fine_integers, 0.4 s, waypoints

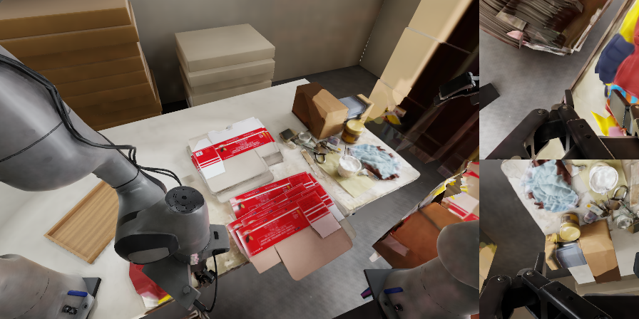R 347 -532 399, 47 1 -88, -2 100 0, 87. L 55 117 18, -15 7 -99, 56 83 -2, 43. Camera -119 -8 720, 66 -1 -75, -1 -100 0
34658,-53164,39939,-215,26497,26,8702,5528,11663,1757,-8667,-28453,-369,4273

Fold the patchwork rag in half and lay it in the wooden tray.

34658,-53164,39940,-215,26497,26,8700,5812,11892,1452,-8738,-28391,-427,50
